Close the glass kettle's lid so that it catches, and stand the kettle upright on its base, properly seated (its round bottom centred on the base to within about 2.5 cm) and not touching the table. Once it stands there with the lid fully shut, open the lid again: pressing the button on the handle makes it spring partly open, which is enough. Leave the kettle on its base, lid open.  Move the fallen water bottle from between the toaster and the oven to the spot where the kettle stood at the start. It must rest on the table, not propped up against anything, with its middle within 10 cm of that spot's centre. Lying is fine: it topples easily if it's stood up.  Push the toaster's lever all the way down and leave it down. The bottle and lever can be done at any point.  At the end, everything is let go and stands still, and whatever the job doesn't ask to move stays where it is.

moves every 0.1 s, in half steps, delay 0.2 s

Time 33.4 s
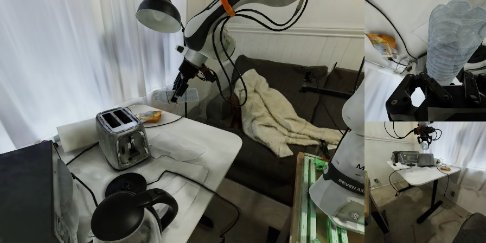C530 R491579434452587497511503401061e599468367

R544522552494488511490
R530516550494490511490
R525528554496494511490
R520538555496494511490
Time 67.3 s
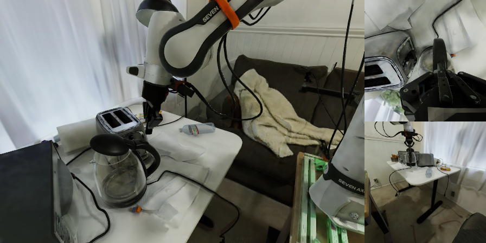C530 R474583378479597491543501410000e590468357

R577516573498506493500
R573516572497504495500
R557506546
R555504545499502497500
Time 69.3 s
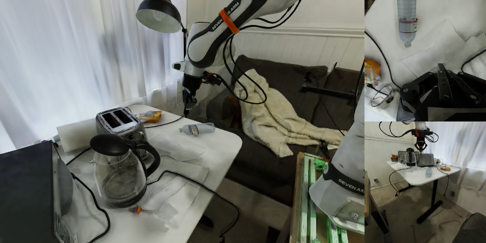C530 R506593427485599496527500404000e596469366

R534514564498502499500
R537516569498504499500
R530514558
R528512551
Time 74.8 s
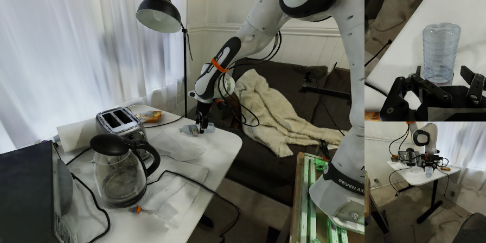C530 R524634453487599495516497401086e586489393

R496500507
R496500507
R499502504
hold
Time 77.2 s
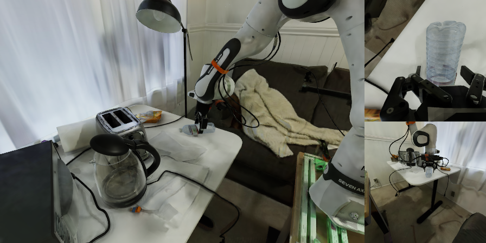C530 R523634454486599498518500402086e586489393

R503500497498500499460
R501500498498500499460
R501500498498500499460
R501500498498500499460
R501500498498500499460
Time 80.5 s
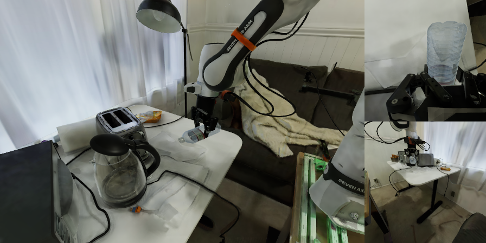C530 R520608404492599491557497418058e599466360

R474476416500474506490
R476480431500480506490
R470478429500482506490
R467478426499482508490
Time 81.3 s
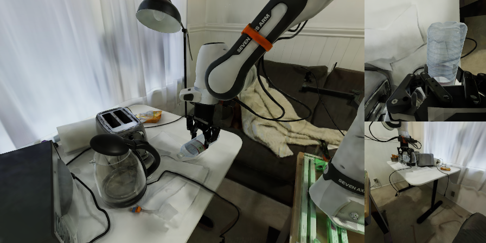C530 R517605383493599490570498428058e601464351

R449482416498490506490
R454484433498494506490
R447484430498496506490
R439484430498498506490
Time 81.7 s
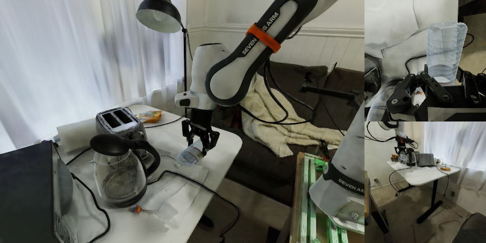C530 R513605371494599490575498434058e601464348

R428484422498498506490
R434486439498498506490
R428490435498498506490
R423494431496500505490
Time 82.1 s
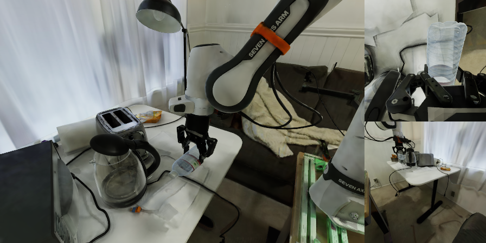C530 R509603362494599490576498435058e600464346

R414496422496500505490
R423498433496500505490
R420498430494500504490
R418500427494500504490
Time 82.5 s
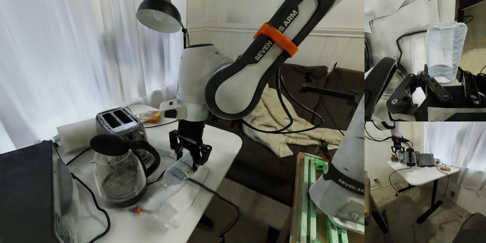C530 R503602353494599491577499436058e598464346

R413498419494500504490
R423498431494500504490
R423500427492500504490
R420500424492500504490
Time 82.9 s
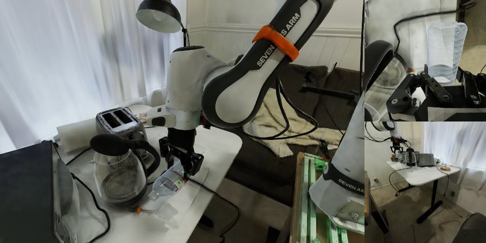C530 R496602343493599492577500437058e593466348

R414498414495500503490
R425500427495500503490
R425502426493500502490
R423506425493500502490
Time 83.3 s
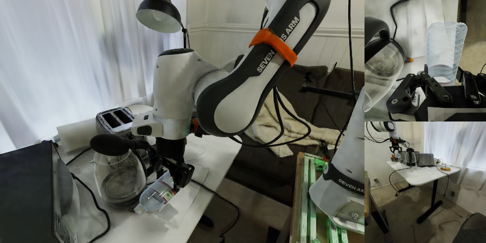C530 R489602334492599492578501437058e589468349

R419510419
R430510436
R432528438
R430544442
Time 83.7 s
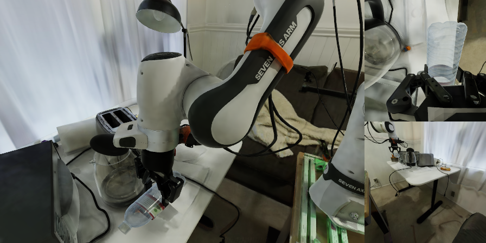C530 R483603324492599491578501438058e583471350

R432550444
R434568445
R437582448
R442576458
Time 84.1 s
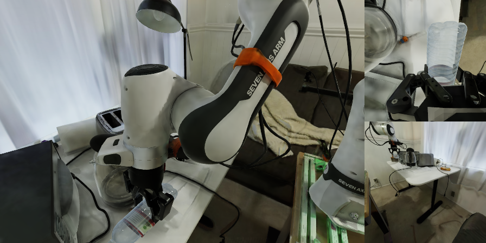C530 R478607317492599491578500438058e576475350

R443580463495502503490
R445578468494502504490
R447572470496502505490
R454566475496502505490
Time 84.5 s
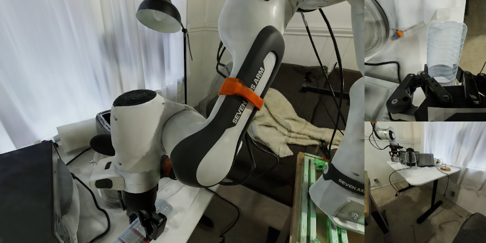C530 R474619312494599491578499438058e566483350

R459558478496502505490
R462548481496502505490
R463538484496502505490
R464534486496502505490
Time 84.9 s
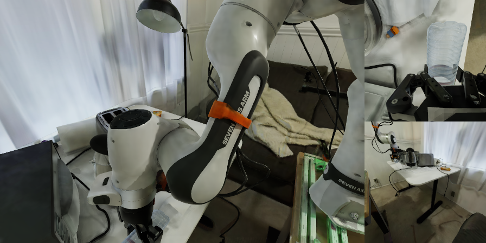C530 R473626310494599490578499438058e561487350

R466530487496502505490
R468530488498502506490
R468532488498502506490
R471532486498500506490
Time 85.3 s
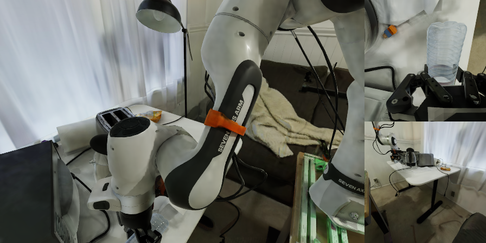C530 R472629310494599490578498438058e559490350

R471528486496500505490
R471522486496502505490
R470516488496502505490
R470514488498502508490
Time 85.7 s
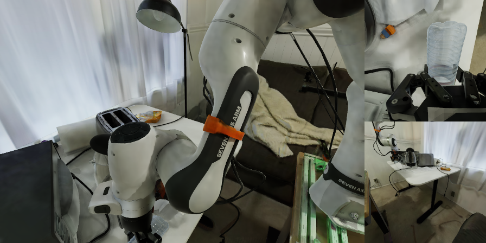C530 R472632310495599490578498438058e558491350

R470512488498502508490
R472512489498502506490
R478512491
R483510493
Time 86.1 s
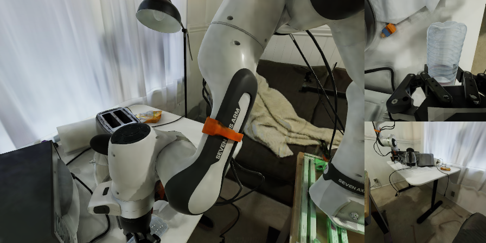C530 R470633310493599490578499437058e557492349

R489506496
R496502499
hold
R504500501
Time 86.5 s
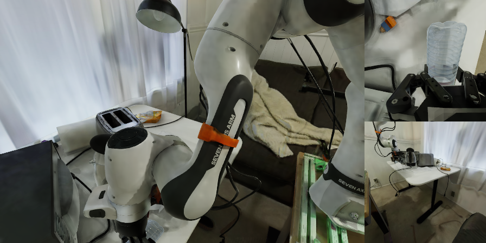C530 R468634308492599489578500437058e556494349

R504500501
R504500501
R504500501
R504500501
R504500501
R504500501
R504500501
R504500501
R504500501
R504500501
R504500501
R504500501
R504500501
R504500501
R504500501500498500527
R504500501500498500528
R504500501500498500527
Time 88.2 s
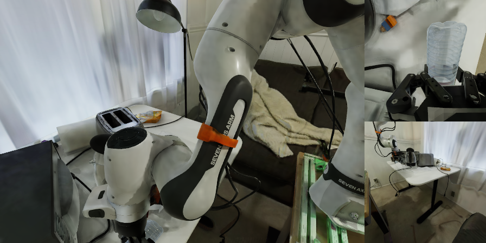C530 R468634308492599489578500437058e555494349

R502498501500500500520
R496494501499500502510
R494492500
R494492500
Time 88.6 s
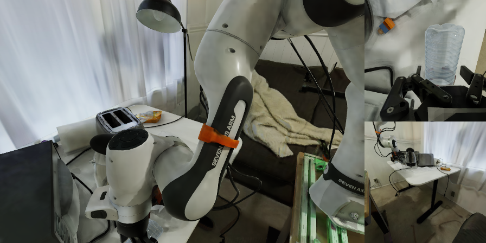C530 R469635309492599489578499437085e555494349

R496494501
R496494501
R497494501
R497496501
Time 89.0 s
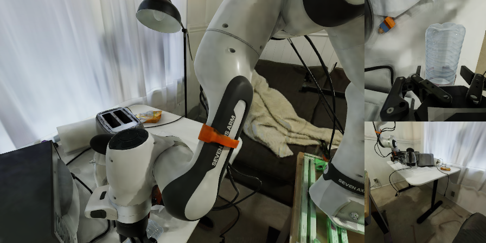C530 R469634308492599489578500437085e556494349

hold
R500474500
R502452501
R504426501
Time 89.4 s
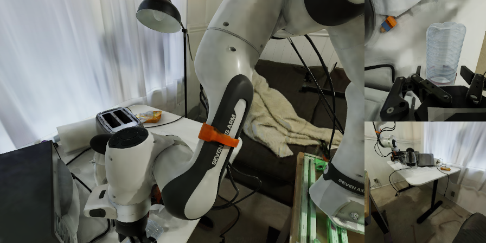C530 R468633309491599489578500437085e556493349

R510410501
R520396504
R526386504498498493500
R529380507498498493500
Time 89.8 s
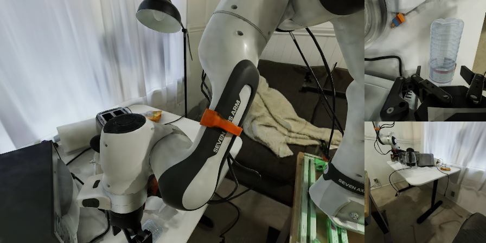C530 R466624309489599490577502437085e560489349

R531378508498496493500
R531378508500496494500
R531380508500496494500
R530416503497496495500
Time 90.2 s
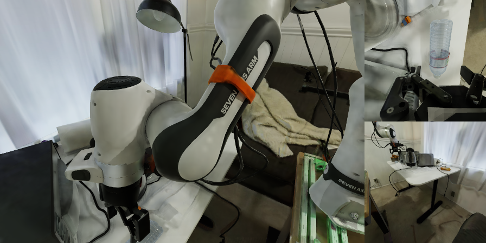C530 R466604310489599490577502436085e569480349

R527452500497496495500
R526484498497496495500
R520502496496496494500
R517506493496496494500
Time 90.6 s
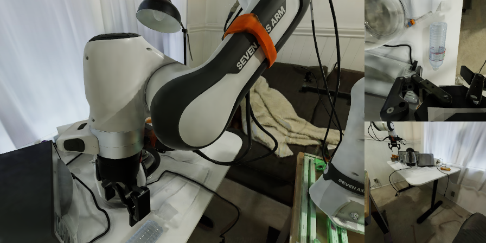C530 R467593311489599491577503436085e576475348

R513504494496498494500
R508500494496498494500
R504498495
hold
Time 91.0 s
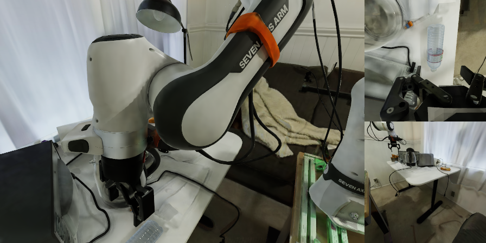C530 R469594311491599490578501437085e577474348

hold
R496498499
R496498499
R496498499
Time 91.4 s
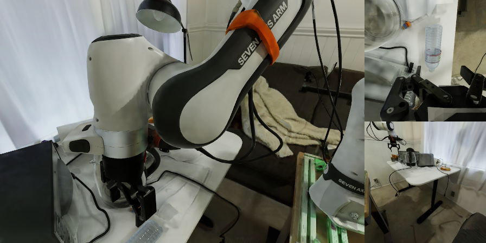C530 R470594311492599489578499437085e577474348

R496498499
hold
hold
hold
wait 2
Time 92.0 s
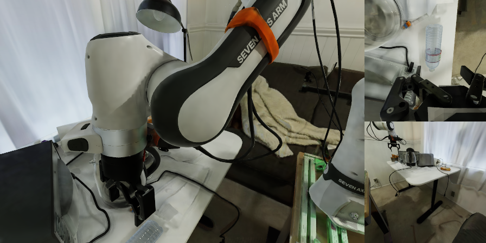C530 R470593311492599489578499437085e577474348

hold
hold
hold
hold
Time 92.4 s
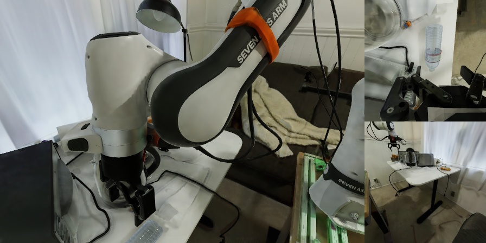C530 R470593311492599489578499437085e577474348

hold
hold
hold
hold
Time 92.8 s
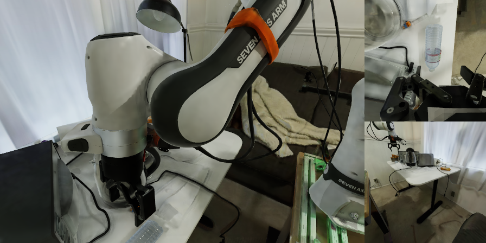C530 R470594311492599489578499437085e577474348

hold
hold
hold
hold
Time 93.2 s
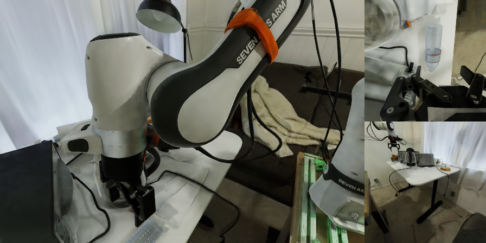C530 R470594311492599489578499437085e576474348

done
